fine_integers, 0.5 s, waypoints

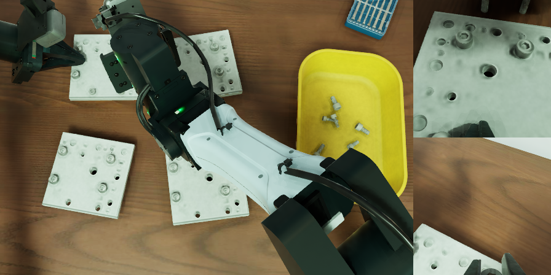R 501 116 105, 77 42 -48, 48 -88 -1, 12. L 484 205 48, 6 -81 -59, -99 -11 5, 0. Camera 142 4 712, 30 -2 -95, 0 -100 2
50084,11638,10466,-24259,-6152,-14311,1162,48431,20502,4818,17700,-15363,8469,0

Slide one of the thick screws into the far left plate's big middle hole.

49071,13894,8369,-22644,-7759,-14395,514,47879,20900,3358,17955,-15482,7839,0
